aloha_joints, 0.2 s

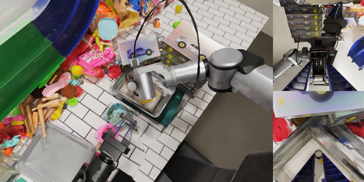R joints -67 -34 69 -66 -38 70 4, 531 -217 58, 45 -31 -84, -59 -81 -2, 20. L joints -24 33 -26 -74 138 62 19, 378 7 212, 17 -98 0, 98 17 0, 36. Camera 310 38 771, 22 -26 -94, -76 -66 1
[-0.416, 0.578, -0.448, -1.290, 2.406, 1.085, 0.331, 0.35, -1.164, -0.594, 1.197, -1.157, -0.661, 1.226, 0.069, 0.19]

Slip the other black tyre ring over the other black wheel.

[-0.416, 0.566, -0.423, -1.287, 2.368, 1.101, 0.497, 0.00, -1.149, -0.744, 1.199, -1.434, -0.654, 1.235, 0.023, 0.00]
